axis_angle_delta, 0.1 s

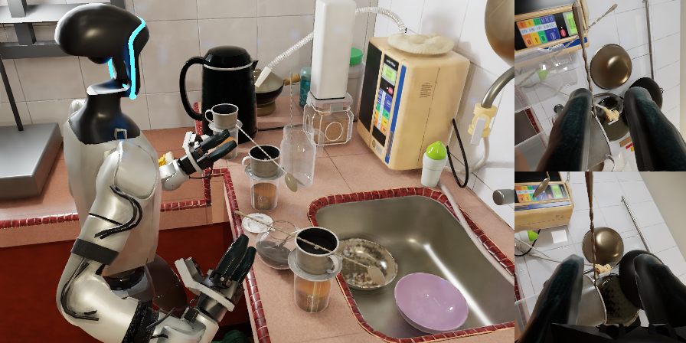R 150 -230 230, 79 37 49, -43 -25 87, 35. L 293 120 241, 86 -22 46, -48 -7 87, 23. Camera -119 -733 738, 42 74 -53, 87 -50 0

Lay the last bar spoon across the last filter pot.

right position: 0.0 0.0 0.0; gripper: 3.6
left position: -1.2 0.8 2.7; rotation: 0.99 0.07 0.12 11.5; gripper: 2.9
